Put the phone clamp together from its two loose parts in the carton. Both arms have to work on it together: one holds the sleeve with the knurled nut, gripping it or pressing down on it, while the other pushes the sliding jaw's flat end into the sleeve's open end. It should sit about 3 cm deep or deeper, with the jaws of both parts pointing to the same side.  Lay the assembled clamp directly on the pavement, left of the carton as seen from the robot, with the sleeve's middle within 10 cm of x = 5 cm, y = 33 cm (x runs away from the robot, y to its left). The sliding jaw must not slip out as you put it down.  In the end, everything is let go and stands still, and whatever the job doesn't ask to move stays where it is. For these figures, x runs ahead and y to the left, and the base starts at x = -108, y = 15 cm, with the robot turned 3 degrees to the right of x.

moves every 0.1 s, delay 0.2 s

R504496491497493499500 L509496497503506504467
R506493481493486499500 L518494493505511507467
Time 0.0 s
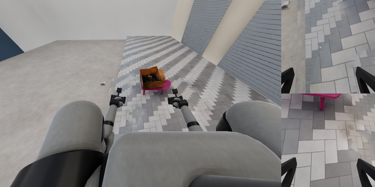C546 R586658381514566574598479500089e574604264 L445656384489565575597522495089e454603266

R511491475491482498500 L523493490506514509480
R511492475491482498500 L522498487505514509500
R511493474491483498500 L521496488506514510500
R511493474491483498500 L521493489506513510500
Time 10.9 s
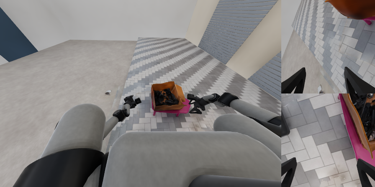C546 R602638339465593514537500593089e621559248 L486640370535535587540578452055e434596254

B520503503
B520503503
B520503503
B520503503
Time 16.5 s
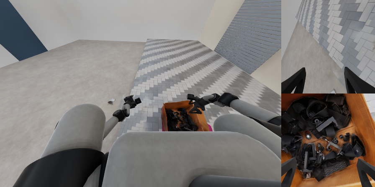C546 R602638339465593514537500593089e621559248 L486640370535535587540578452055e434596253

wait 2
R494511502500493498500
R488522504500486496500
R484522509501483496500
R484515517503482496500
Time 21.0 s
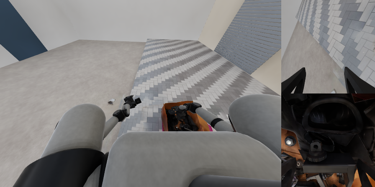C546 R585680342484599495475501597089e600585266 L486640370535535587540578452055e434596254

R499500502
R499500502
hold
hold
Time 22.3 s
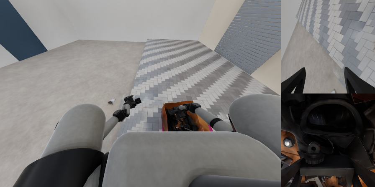C546 R584680343484599495474501597066e600585267 L486640370535535587540578452055e434596254

R500475500 L521492492506512508500
R501468500 L527490491507515510500
R504470497499499500490 L526487493508515510500
R504469495500498503490 L526486493508516510500
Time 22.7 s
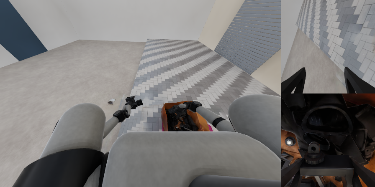C546 R583675343483598496474499597066e602583266 L490639368540534585532582452055e433595254

R504467495500498504490 L526488491507516510500
R505465496501497504490 L525489491507516510500
R503465497501496504490 L526489491508516510500
R500466497501495505490 L526489492508515511500
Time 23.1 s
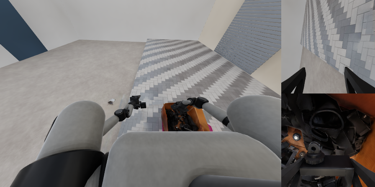C546 R583660344479598497472496596066e609575262 L501634364555531578508590458055e430591258

R498466498501496505490 L526490492507515511500
R493469502502495506490 L525490491507515511500
R489472505502494506490 L525488492508516510500
R485479506502494508490 L526489491508516510500
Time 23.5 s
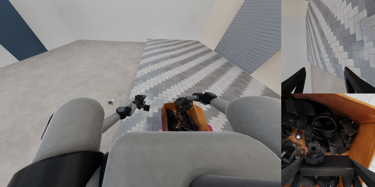C546 R583648344472596499469492595066e614568261 L511631360565532569489594466055e429589261

R484481509503493509490 L526489492508515510500
R482486511504493510490 L525490492507515511500
R480490512504493510490 L525490492507515511500
R476491513504493510490 L524491494508515510500
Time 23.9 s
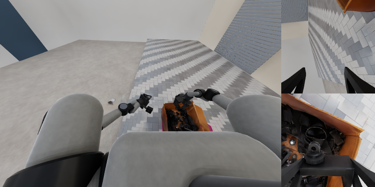C546 R576638347461592500461483590066e614567262 L522627356575536556468593483055e429585267

R474491514504493511490 L523493495508515510500
R472492515503493511490 L524496496507514510500
R473493515503493510490 L525495498507513509500
R481495509502495507490 L517497500504507505500
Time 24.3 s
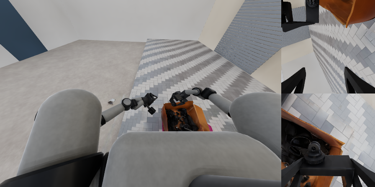C546 R568635352448586501456473585066e610572266 L532624352580542544453589501055e431583274

R487496505502497504490 L514501504502502502500
R491498503501498503490 L514507505
R491498504501497504490 L515509504
R492498503501497503490 L515504503
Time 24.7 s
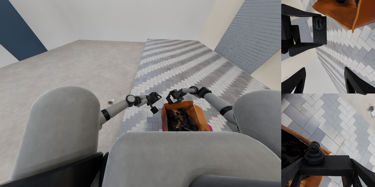C546 R562634356442581500454467582066e606575271 L538622353581544539449586509055e435582278

R493498502501498502490 L511504503
R494498502 L509504503
R495499502500498502490 L508504503
R495499501 L507504503
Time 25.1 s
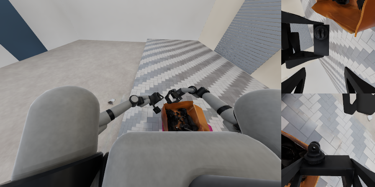C546 R559633357438579500453463581066e604576273 L543625354581544539449586509055e440585280

R495499501500498502490 L507504503
R495498501 L507503502
R497498501 L505502501
R498499500 L502501500
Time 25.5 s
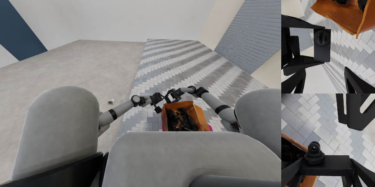C546 R558633358437578500453462580066e602577274 L546626355581544539449586509055e442586281

hold
R499500499
R499499499
hold
hold
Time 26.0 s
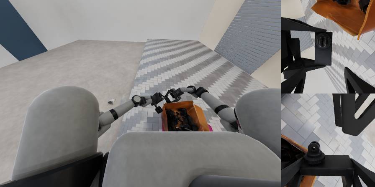C546 R558633358437577499453462579066e602577274 L547626355581544539449586509055e443586281

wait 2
L511504503
L519507505501501501500
L522506503
L518502503
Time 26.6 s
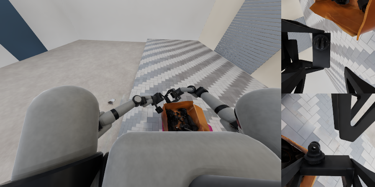C546 R557632358436577499453462579066e602577274 L549628356580545539448585509055e445587282

L513502504
L511503504
L509502503
L508501502
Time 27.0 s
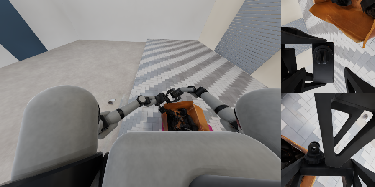C546 R557632358436577499453462579066e602577274 L555630357580546539447584510055e451588284

L508501502
L508501503
L508501503
L506500502
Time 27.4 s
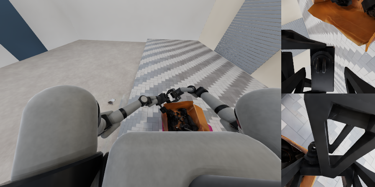C546 R557632358436577499453462579066e602577274 L558632359580546539447584510055e454589285

L503498501
L501498500
hold
hold
